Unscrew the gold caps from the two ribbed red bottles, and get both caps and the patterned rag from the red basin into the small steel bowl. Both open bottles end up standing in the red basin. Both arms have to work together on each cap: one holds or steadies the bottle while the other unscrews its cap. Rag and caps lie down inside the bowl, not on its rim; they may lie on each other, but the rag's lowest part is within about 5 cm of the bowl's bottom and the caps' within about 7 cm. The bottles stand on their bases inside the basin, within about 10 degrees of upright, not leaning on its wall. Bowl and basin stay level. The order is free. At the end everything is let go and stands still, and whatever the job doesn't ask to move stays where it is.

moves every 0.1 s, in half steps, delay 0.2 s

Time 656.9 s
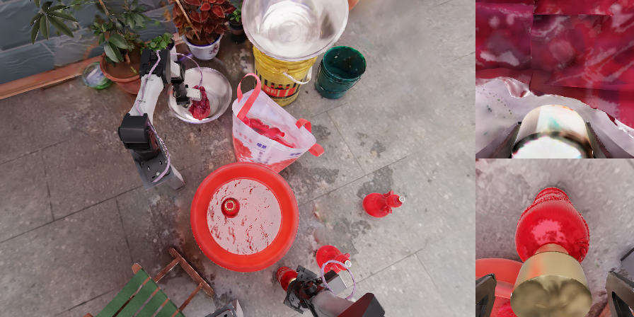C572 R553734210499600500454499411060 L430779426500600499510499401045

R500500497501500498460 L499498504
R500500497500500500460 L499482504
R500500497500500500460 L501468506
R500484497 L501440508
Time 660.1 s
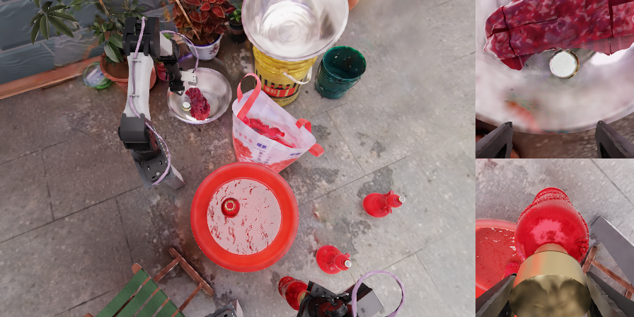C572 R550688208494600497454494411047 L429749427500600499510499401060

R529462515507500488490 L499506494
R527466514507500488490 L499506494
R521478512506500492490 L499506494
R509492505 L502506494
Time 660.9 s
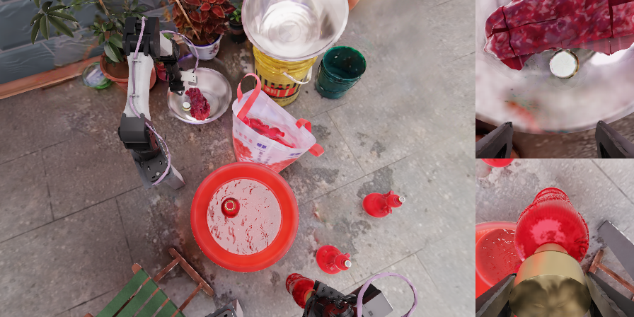C572 R554682210499600500454499411047 L429749427500600499510499401060

R499504502 L499504494
L501504496
L501504496
L500502497
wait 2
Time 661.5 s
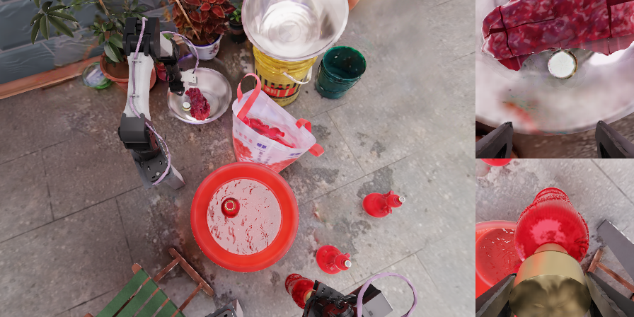C572 R554682210499600500454499411047 L429749426500600498510499401060

hold
hold
R498504499
R497504498
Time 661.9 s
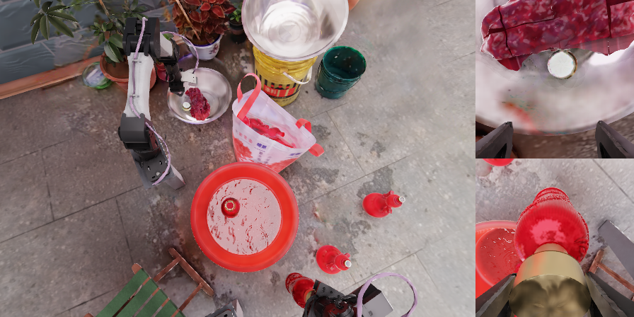C572 R554682210499600500454500411047 L429749426500600498510499401060

R497504498
R490502513 L506492489500506500518
R485502529 L512486479500510500518
R473502553 L517472465501518498510
R467500574 L524450476508522499500
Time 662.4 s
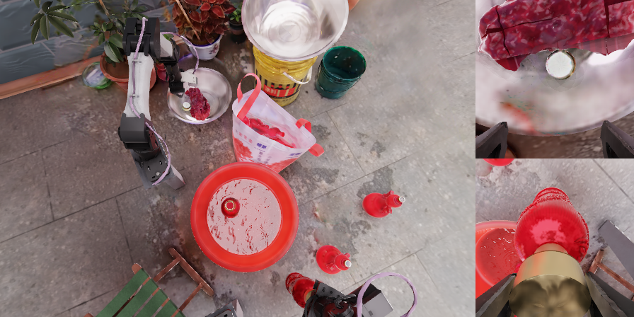C572 R553683211499600500455500411047 L429751422500600495510495401077

R467498584 L531428499517528498500
R474494587501510498490 L538420517522530497500
R480488589502512494490 L536426516522530497500
R482486590502512494490 L534434502520530498500
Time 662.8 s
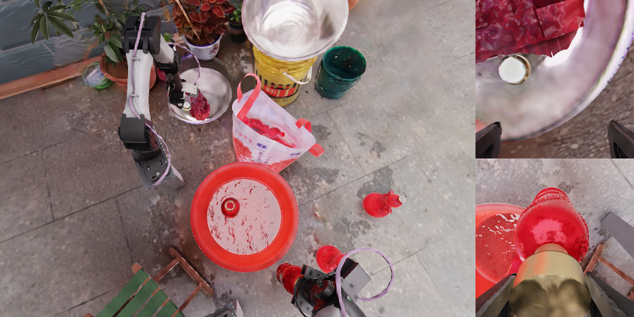C572 R546685222497600498459497409047 L432747410499600491499491400077

R478488589502512497490 L533442490515530497500
R476490588500512497490 L533444488514530498500
R474490584500512497490 L535444492515530497500
R470488583500512497490 L536444490515528497500
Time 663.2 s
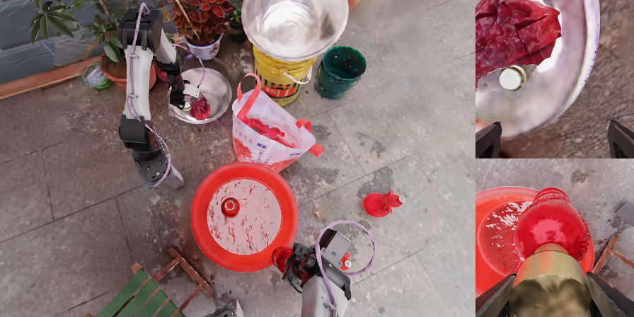C572 R542684236498600500458499409047 L437741403499600492485492401077

R468488582498510499490 L536448487515528497500
R469488580498510499490 L538452484515528497500
R470490583498510499490 L538454481515528497500
R468488582498510499490 L539456480515528497500
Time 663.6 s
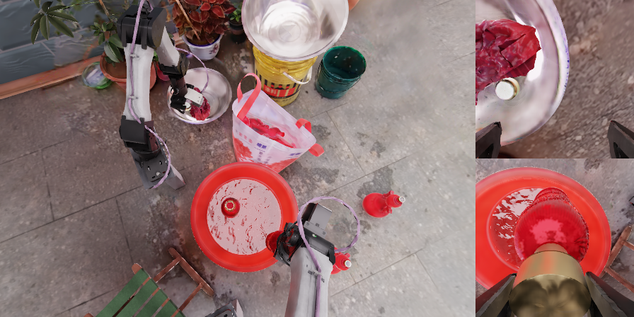C572 R536685249498600500458499409047 L441736394498600492472492404077

R467488581498510499490 L538458481515528497500
R467486581498508499490 L538460481514526496500
R465486579498508499490 L539464480514526496500
R465486579498508499490 L539466477514526496500
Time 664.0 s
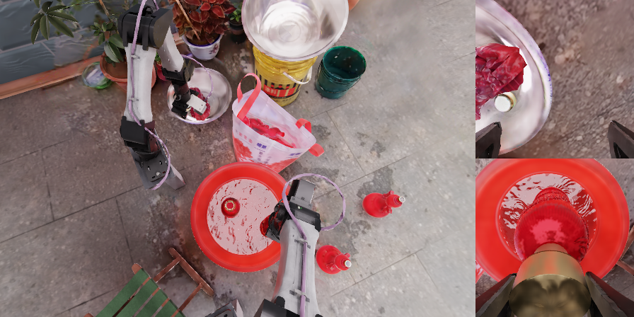C572 R531685263499600500457499410047 L446732385498600493460492409077

R465488577498508499490 L541468474514526496500
R465490577498508499490 L541468474514524496500
R464500574498506499490 L541470474513524493500
R464508574497506500490 L541470474513522493500
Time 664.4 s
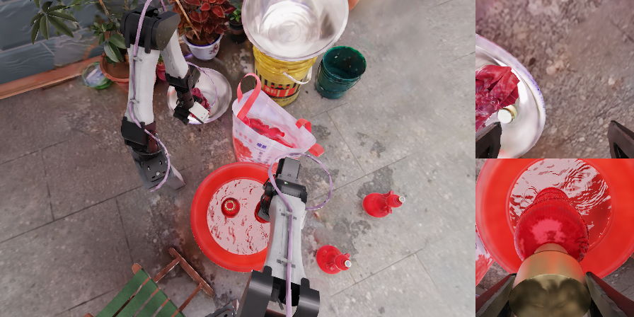C572 R526686276499600500456500410047 L451729375497600493448492415077

R466524565497506500490 L542472472513522493500
R470536558497506500490 L545472469513522493500
R475550541498506499490 L546472470511522493500
R481558534 L545474469511520493500
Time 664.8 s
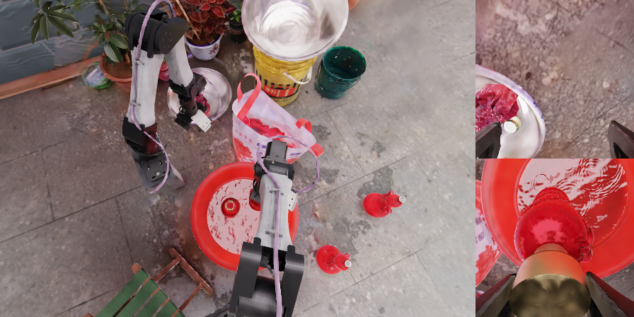C572 R521691288498600500456499410047 L455726366496600494437493423077

R487564526 L546474468511518493500
R493566525 L545476462509518492500
R497566526505504497490 L544476461509518492500
R497568526508502496490 L545476462509516492500
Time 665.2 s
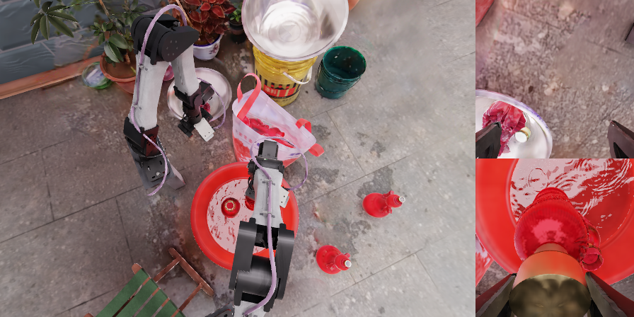C572 R519705289498600496455495411047 L460724357496600495427494432077

R497570523507502498490 L547476460509516492500
R497572520505502497490 L548476459507516491500
R496564518505502497490 L546476458507516491500
R498552516 L545476456506514492500
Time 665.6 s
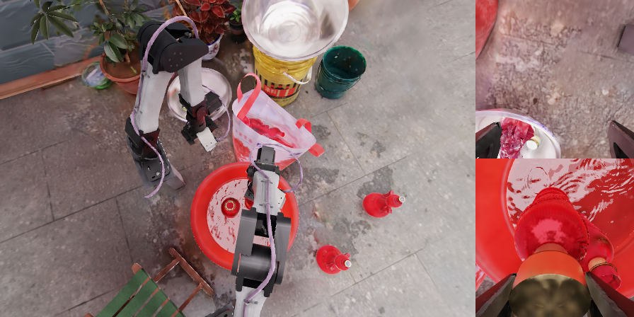C572 R519718290498600497455496411047 L464722348495600497419494442077

R497530520505502497490 L545478456505514491500
R499514524507502498490 L541480461503510492500
R499502524507502498490 L530482468502506494500
R499504524505502497490 L521484481
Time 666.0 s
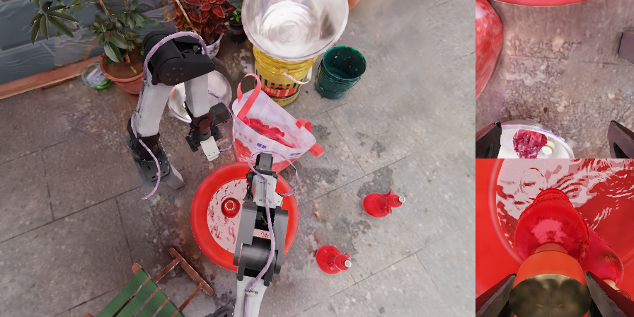C572 R519727289498600496455495411047 L470720340497600499412497452077

R498508522 L513486493
R496514518 L510488500502496494500
R496514512 L510488500502498494500
R495510509 L512488502
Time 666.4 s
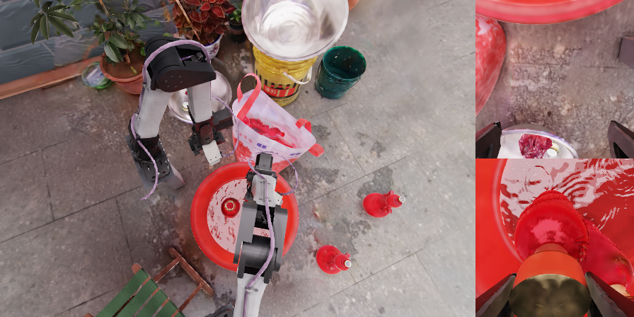C572 R519730290498600498455497411047 L471720337497600499412497453077

R496508512 L515488504502498494500
R496506515 L513490503
R496506518 L506496499
R496500518
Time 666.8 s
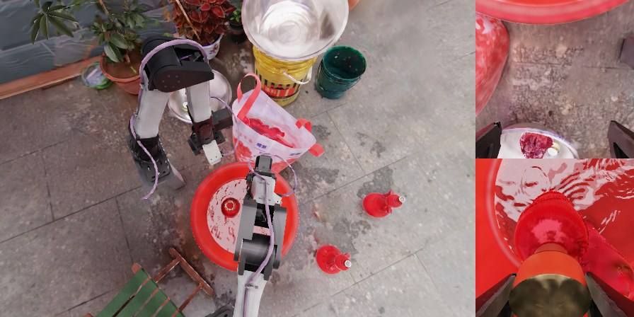C572 R519733289498600497455496411047 L472718337499600500412499452077

R498498516
R498498516
R498498516
R498498516
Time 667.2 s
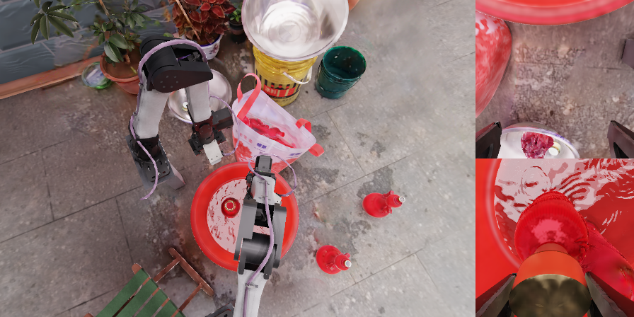C572 R519733290498600497455496411047 L473718337499600500412499452077

R498498516
R497498513
R498498512
R500498510
R501498508
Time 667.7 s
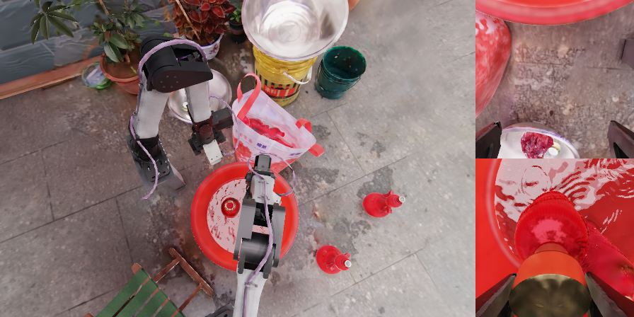C572 R519733290499600496454496411047 L473718337499600500412499452077

R501498506
R501498506
R501500506
R501500506
R501498506
R501500506
R501500506
R501498506
R501500506
R501498506
R501500506503500500540 L510500490500504500500
R501500506503500500540 L522500479500508500500
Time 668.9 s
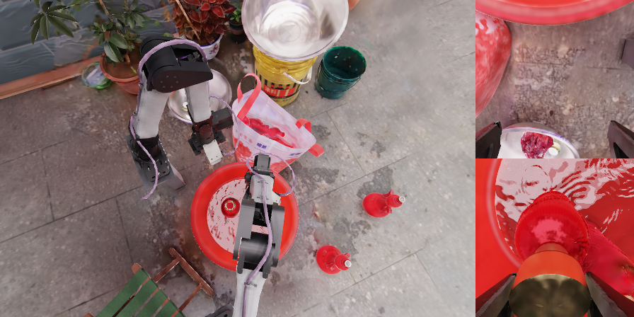C572 R518733290499600496454496411047 L473718337499600500412499452077

R500502503507502508537 L537498463500512500500
R496508482505502517506 L550498456500512500500
R494512472509504530500 L553498453500512500500
R494510469515506540500 L550500450499510502500
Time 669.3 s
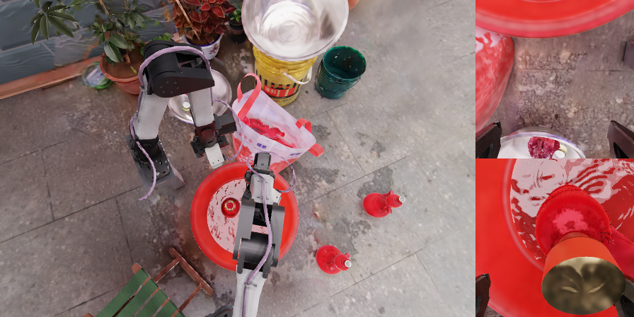C572 R518733295498600504454503411089 L478718332500600500409500459077

R501502476520506546500 L543502450499510504500
R499498479523506549500 L539504447498510506500
R489498481524504550500 L538506446498510506500
R485498480524502550500 L539506447499510507500
